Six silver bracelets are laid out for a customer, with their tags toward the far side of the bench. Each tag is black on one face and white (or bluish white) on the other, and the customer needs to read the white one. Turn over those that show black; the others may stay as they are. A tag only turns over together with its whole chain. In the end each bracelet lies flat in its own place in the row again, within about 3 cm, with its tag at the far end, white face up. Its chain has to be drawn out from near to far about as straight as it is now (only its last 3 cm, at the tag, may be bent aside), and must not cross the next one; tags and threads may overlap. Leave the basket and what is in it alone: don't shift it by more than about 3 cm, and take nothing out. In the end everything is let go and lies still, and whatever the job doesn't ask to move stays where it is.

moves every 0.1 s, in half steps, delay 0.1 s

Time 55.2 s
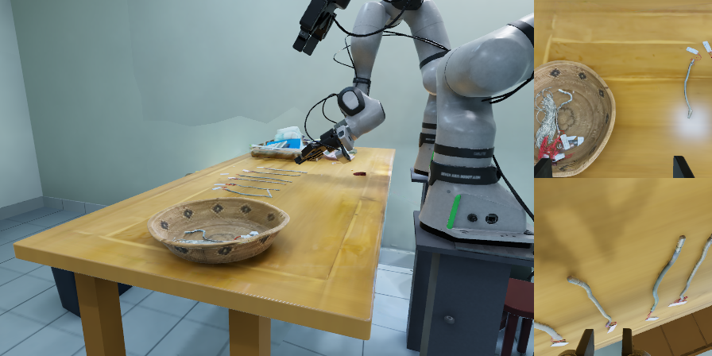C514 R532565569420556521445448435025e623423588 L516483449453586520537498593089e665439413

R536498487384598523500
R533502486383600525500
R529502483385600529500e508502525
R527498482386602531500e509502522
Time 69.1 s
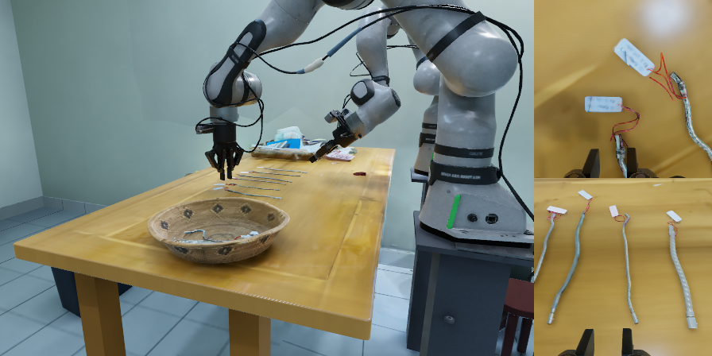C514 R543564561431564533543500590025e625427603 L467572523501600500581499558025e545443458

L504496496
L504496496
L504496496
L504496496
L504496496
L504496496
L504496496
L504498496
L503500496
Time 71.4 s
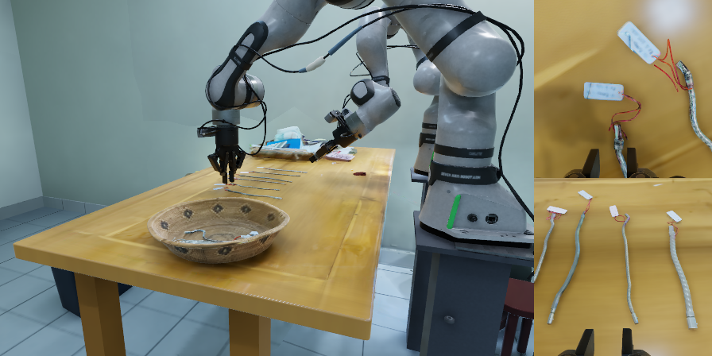C514 R543564561431564533543500590025e625427603 L469575521501600499577500564025e546443459

L498534510503490501500
L497532513503494501500
L496530513
L495528512
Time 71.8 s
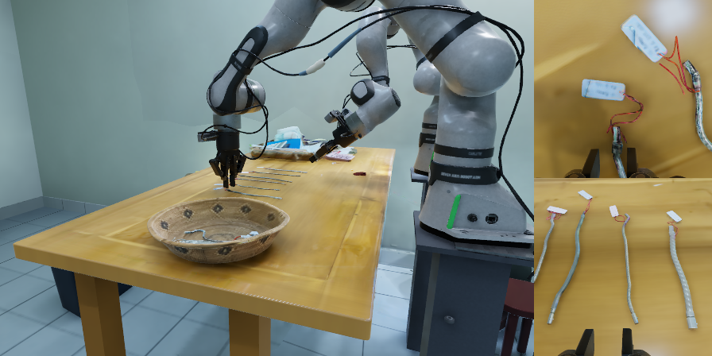C514 R543564561431564533543500590025e625427603 L470578520501600498575501566025e545444460

L495528512
L495528512
L493530513
L493530513
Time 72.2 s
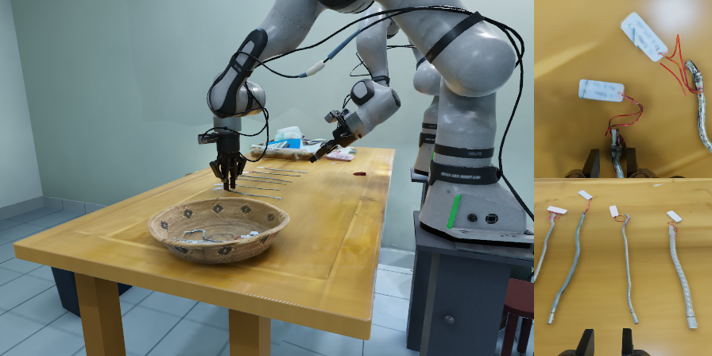C514 R543564561431564533543500590025e625427603 L470580520501600498575500566025e545445460

L493526513
L493522513
L491518513
L491516513
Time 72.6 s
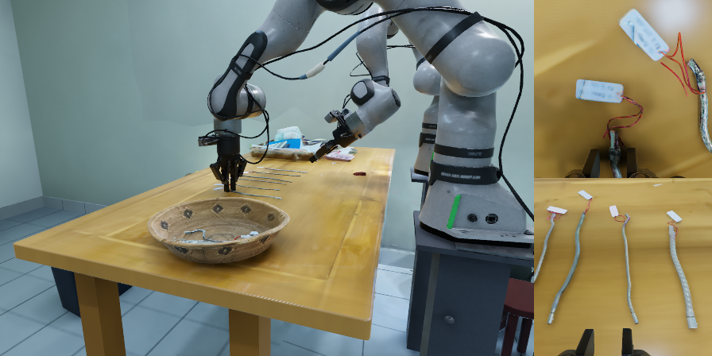C514 R543564561431564533543500590025e625427603 L470581520501600498575500566025e544445460

L491516513
L491516513
L492514511
L491512509
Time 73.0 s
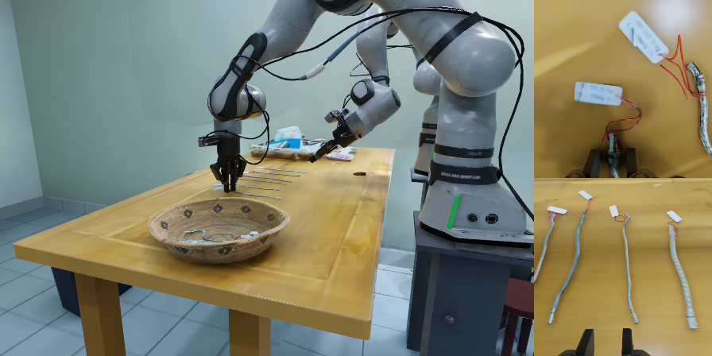C514 R543564561431564533543500590025e625427603 L470582521500600499575500567025e544446461

L493512508
L496512506
L497512504
L501512502
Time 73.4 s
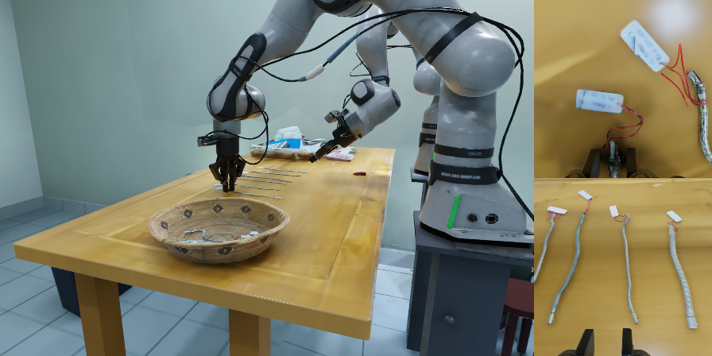C514 R543564561431564533543500590025e625427603 L469582522500600500574500567025e544446461

L502512499
L502512499
L502512499
L502512499502500499475
L502512499502500499475
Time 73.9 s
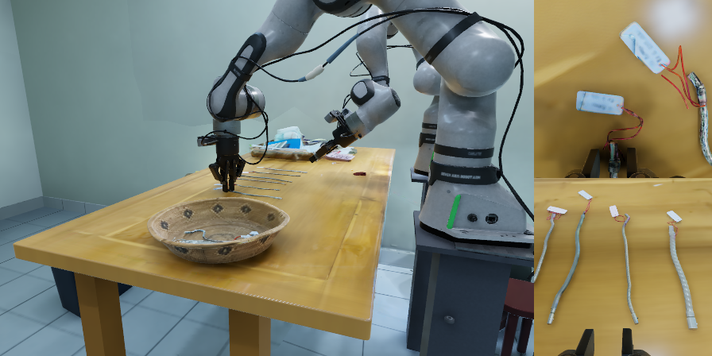C514 R543564561431564533543500590025e625427603 L469582522500600500574500567021e544446461

L502514499502500499479
L503508496499500498488
L500500500500500500500
hold
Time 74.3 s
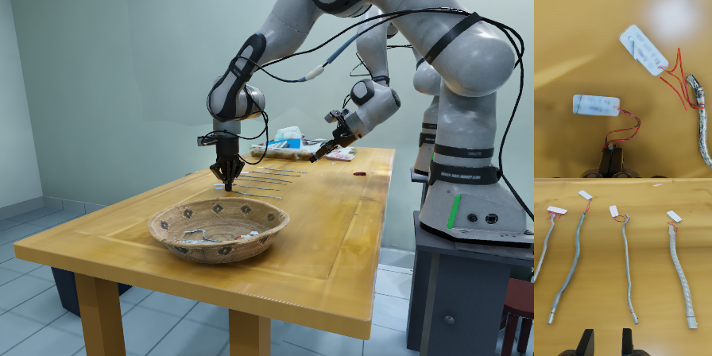C514 R543564561431564533543500590025e625427603 L468582522500600500574500567004e544446461

hold
L500500500500500500514
L498498501500498500496
L497494499500498500494
L500500500500500500487
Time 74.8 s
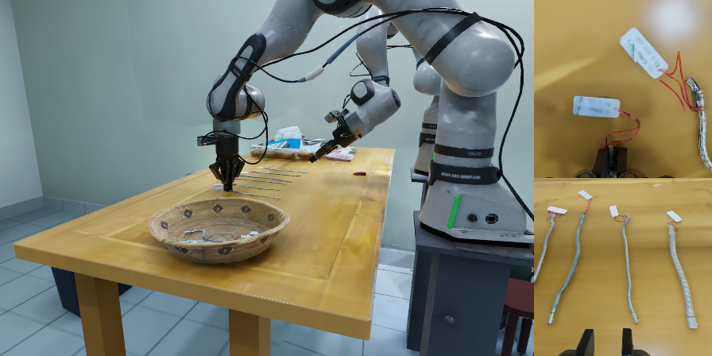C514 R543564561431564533543500590025e625427603 L468582523499600500574500567005e544447461

L500500500
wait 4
L502490499
L502482499
L497480499500498500496
L493480499500494500496
L480482501499486498496
L470484502499478498496
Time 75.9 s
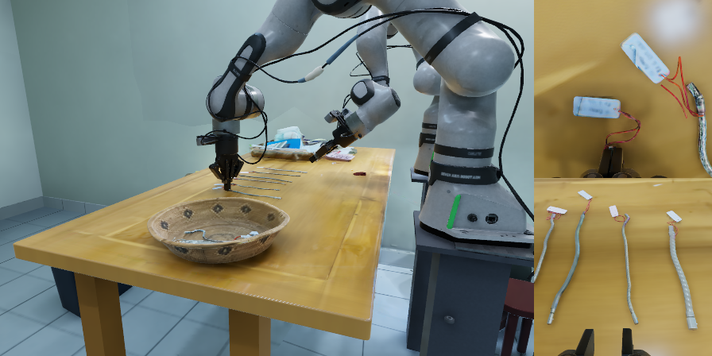C514 R543564561431564533543500590025e625427603 L466581523499600501571501570004e543448462

L463488503498474496496
L460490505498472496496
L464492505498474496496
L470492506498476496496
